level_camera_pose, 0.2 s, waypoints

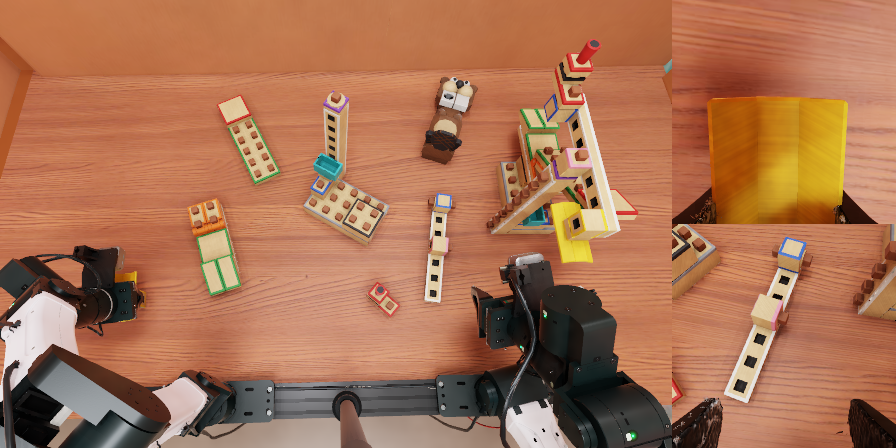R 252 612 110, -11 73 67, 98 -1 18, 57. L -404 754 119, -2 96 27, 99 -1 12, 42. Camera 796, 0 94 34, 100 0 0
R563653277489573567598499518057 L399688280498596527599499512042

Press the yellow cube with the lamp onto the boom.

R558650281480575563598514514051 L400683282498596527599499512000
